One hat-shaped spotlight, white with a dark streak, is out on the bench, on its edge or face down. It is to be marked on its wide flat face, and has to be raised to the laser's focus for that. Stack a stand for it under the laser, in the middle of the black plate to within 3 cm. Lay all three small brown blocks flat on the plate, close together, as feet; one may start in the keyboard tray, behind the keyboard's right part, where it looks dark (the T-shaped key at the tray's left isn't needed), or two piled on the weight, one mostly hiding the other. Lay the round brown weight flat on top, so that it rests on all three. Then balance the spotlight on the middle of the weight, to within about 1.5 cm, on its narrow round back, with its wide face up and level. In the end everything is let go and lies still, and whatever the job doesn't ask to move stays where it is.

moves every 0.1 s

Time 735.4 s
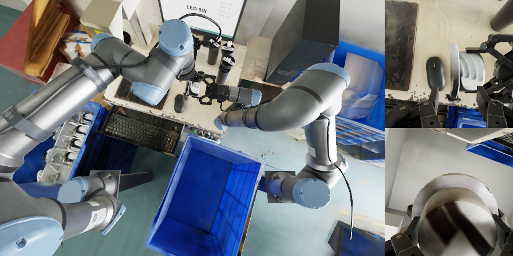C577 R498674338402500518483535408079 L494649332505597526598500482048

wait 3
L500506501500501501493
L500511502500501501493
L500514503499500501493
L500512502499500500495
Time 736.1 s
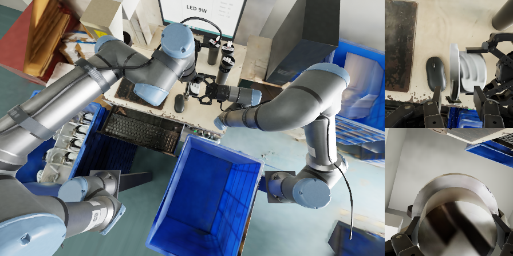C577 R498674338402500518484535408079 L494652333504597525598501481041

L500511503499500500495
L500510502500500500495
L500510502
L500509502
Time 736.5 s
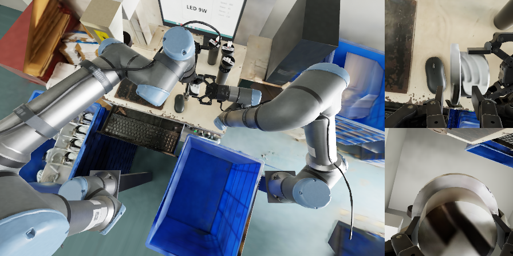C577 R498674338402500518484535408079 L494656333504597525598501482036

L500508502
L500507502
L499506501
L499505501
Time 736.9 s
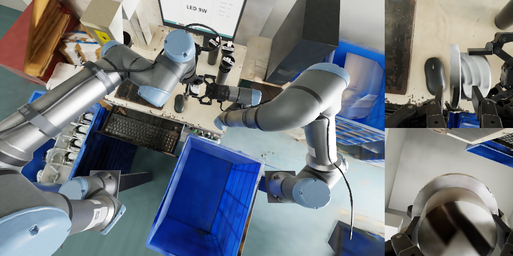C577 R498674338402500518484535408079 L494658334504597525598501482036

L499505501
L500505502
L500505502
L499505501
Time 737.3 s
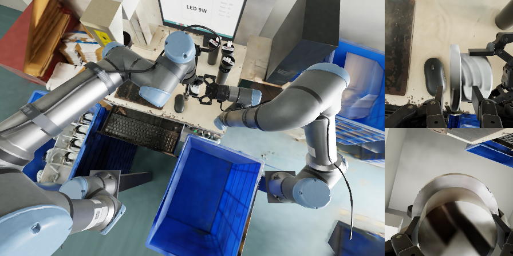C577 R498674338402500518484535408079 L495660334504597525598501482036

L499505501
L499504501499500501500
L500503501
L500503501
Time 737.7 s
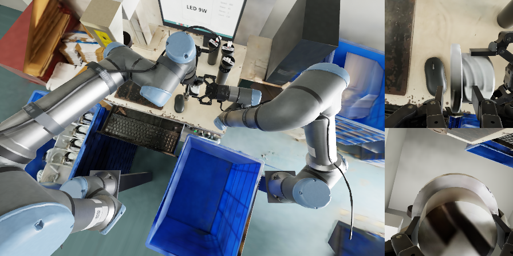C577 R498674338402500518484535408079 L494661335503597524598501482036

L500503501
L500502501
L499502500
L499503501
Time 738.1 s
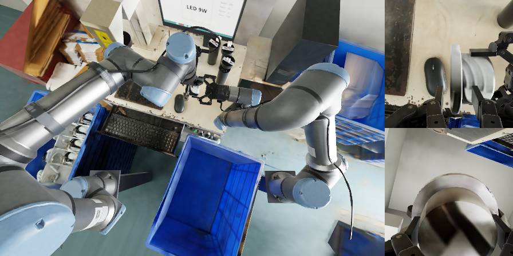C577 R498674338402500518484535408079 L494661335503597524598501482036

L500504501
L500503501
L500503501
L499503501
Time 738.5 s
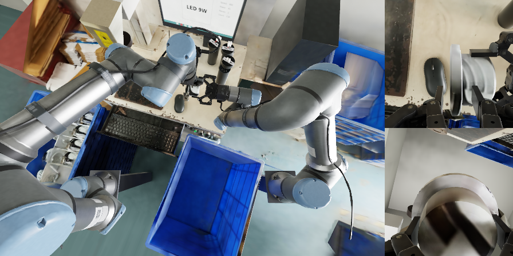C577 R498674338402500518484535408079 L495662335503597524598501482036

L499503501
L499502500
L500501500500500500464
L500501500500500500464
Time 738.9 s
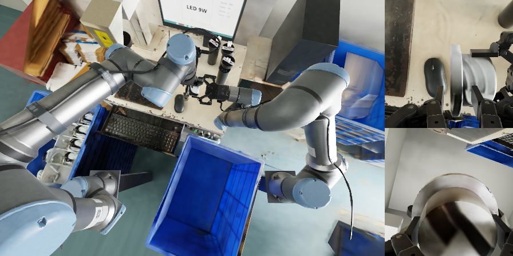C577 R498674338402500518484535408079 L494663335503597524598502482028

L500501500500500500465
L500501500500500500480
L500501500500500500486
L500501500500500500486
L500501500500500500486
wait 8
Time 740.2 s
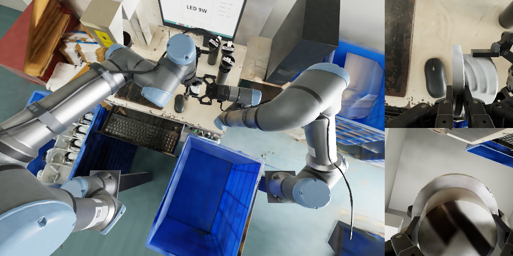C577 R498674338402501518483535408080 L494663335503597524598502482014

R500500500499500501514
R499500500499500501508
R500499500500500501508
hold
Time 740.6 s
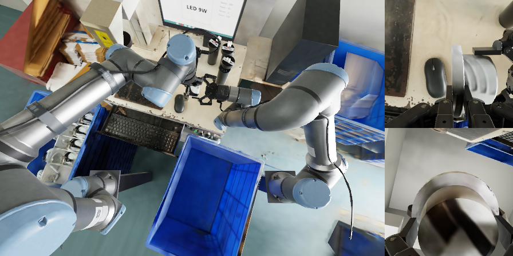C577 R498674338402500518483534407087 L494663335503597524598502482014

hold
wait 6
R505501499 L494499501
R511501498 L489499502
R515501497 L484498503
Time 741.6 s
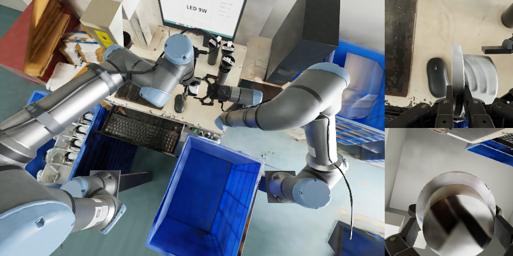C577 R500674338402500518483534408087 L492664336502597524598502482014

R515499497 L484498503
R509498498 L489498502
R510498498 L490499503500500501490
R512498497 L489500504500499502490
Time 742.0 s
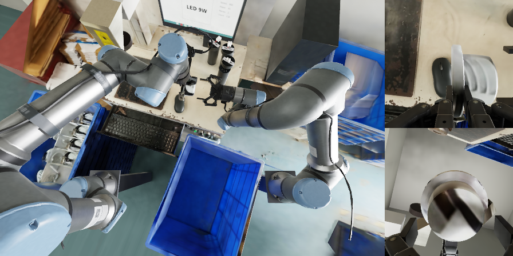C577 R504674337402500518483534407087 L488664336502597524598502482014

R517498497 L485501505500498504490
R516498497 L486501505500498504490
R516499497 L486501506499498505490
R516499496 L486501506499498504490
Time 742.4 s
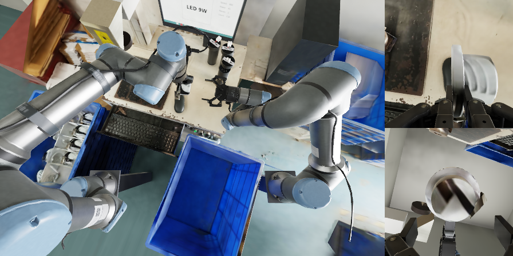C577 R510674336402500518483534407087 L484664338497597524598507484014

R511498497 L490501505499498503490
R511498498 L491503506499497506490
R513498497 L490504507499496509490
R517499497 L488506509498495512490
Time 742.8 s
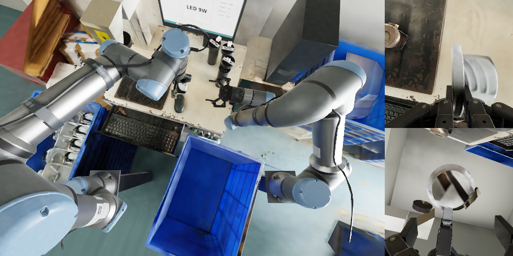C577 R515674335402500518483534407087 L479665340487597521598516488014

R512498497 L491504507499496509490
R506498499 L491505508498496510490
R501498499 L490505508499496511490
L487506510498495513490
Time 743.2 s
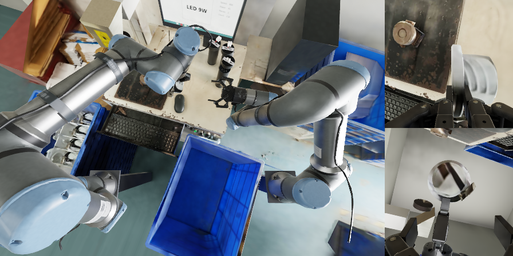C577 R517674335402500518483534408087 L476667343473594518596529493014

L491504506499497509490
L491504507499497509490
L491505507499497510490
L488506510499496513490
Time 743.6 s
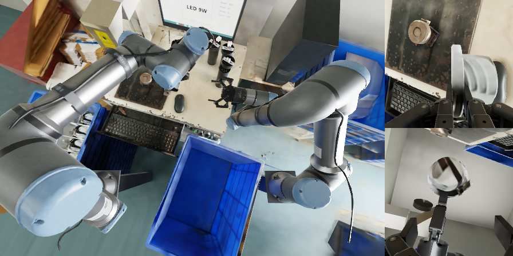C577 R517674335402500518483534408087 L472669345462591516592539496014

L491504507499497509490
L491504507500498509490
L490505508500497510490
L488506510500497513490
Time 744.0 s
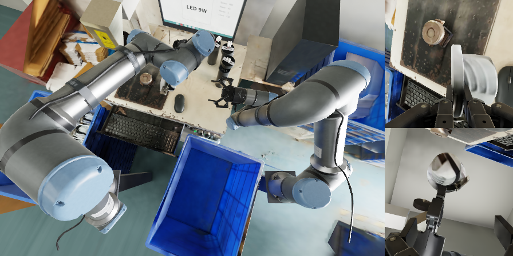C577 R517674335402500518483534408087 L468671348448584514585552500014

L491504508499498509490
L491504507499498509490
L490504508500498511490
L487506510500497514490
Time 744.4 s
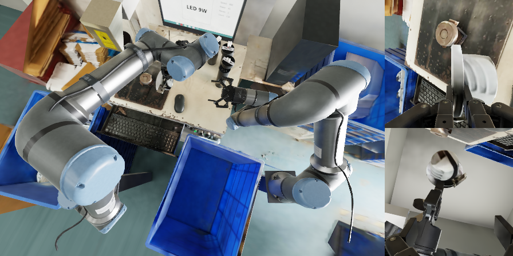C577 R517674335402500518483534408087 L465673351437577511577563502014

L491504508500499510490
L491504508500499509490
L490504508500499510490
L488506510500498513490
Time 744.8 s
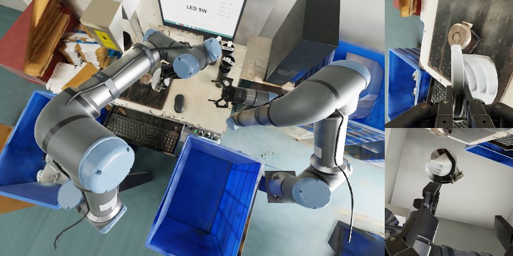C577 R517674335402500518483534408087 L461675354427568510568573503014

L491505508500499510490
L491504508500500510490
L490504508500500511490
L488505510500500513490
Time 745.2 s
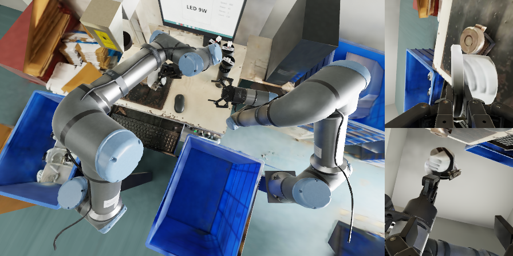C577 R517674335402500518483534408087 L457676357418557510557582504014

L491505508500500510490
L491505509500500510490
L490505509500500510490
L487506511500500512490
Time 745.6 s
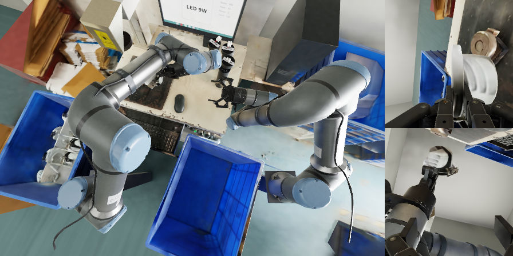C577 R517674335402500518483534408087 L455678360412547510547588504014

L489505509500501510490
L489505510500501510490
L489505510500501511490
L488505511500501512490
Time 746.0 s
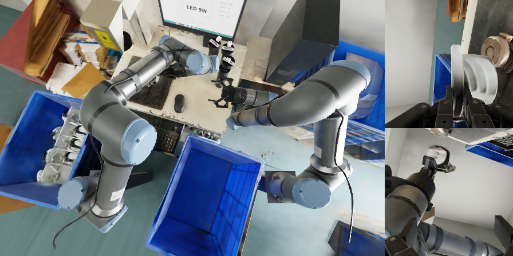C577 R517674335402500518483534408087 L450680363406533511533594503014

L489505510500502511490
L489505510499502510490
L488506510499502510490
L488506511499502510490
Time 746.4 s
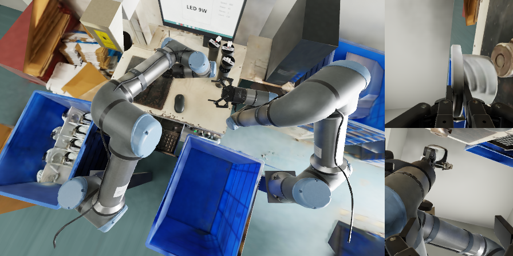C577 R517674335402500518483534408087 L447682366403522512522597502014

L488506510500502510490
L492504508500501507490
L493505506500501506490
L494506506499502505490
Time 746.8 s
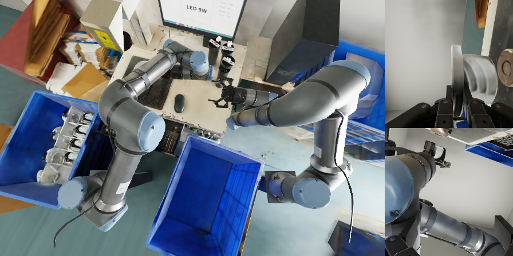C577 R517674335402500518483534408087 L443684369402511515511599501014

L492507507499502506490
L493506507499502505490
L493506507500501505490
L494505506500502505490
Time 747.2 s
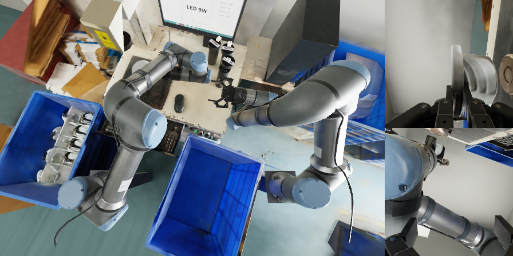C577 R517674335402500518483534408087 L441686372402505517505600501014

L494505505500501504490
L496504504499501503490
L497505503
L499505502
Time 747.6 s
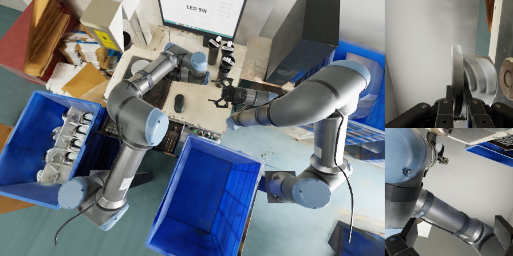C577 R517674335402500518483534408087 L440688373402501518502600500014

L499505501
L499505501
L499505501
L498505501500500501490
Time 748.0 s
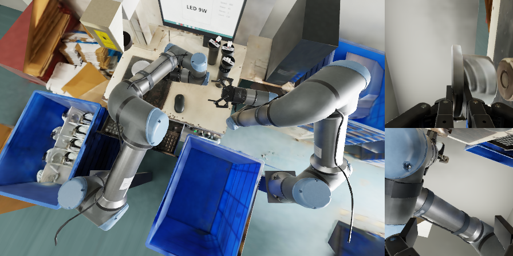C577 R517674335402500518483534408087 L439689373402501518501600500014

L498505501
L499504501
L500503501
L499503501
